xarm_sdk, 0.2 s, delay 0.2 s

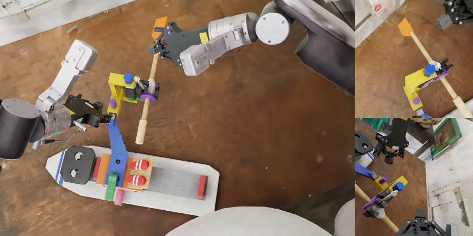R 498 -106 267, 40 80 -44, 77 -3 64, 0. L 462 52 191, 24 -49 -84, -87 -49 4, 0. Camera 154 5 979, 25 -12 -96, -44 -90 0
right.set_servo_cartesian([497.8, -106.1, 267.2, 124.6, -39.2, 130.0])
right.set_gripper_position(0)
left.set_servo_cartesian([461.7, 51.7, 190.9, 177.4, -32.8, -59.5])
left.set_gripper_position(0)

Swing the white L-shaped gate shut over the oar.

right.set_servo_cartesian([486.1, -90.0, 271.3, 127.6, -55.2, 121.1])
left.set_servo_cartesian([461.7, 51.8, 190.9, 177.4, -32.8, -59.5])
